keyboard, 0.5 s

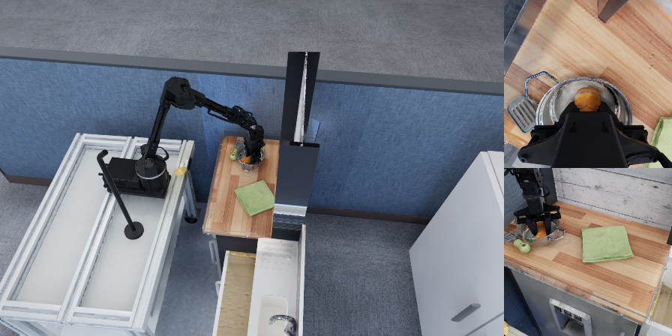R 4 1010 848, 0 100 0, 50 0 -86, 21. Camera 1028, 0 78 62, 100 0 0

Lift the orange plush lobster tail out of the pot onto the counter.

> d2 r44 w3 l1 x21
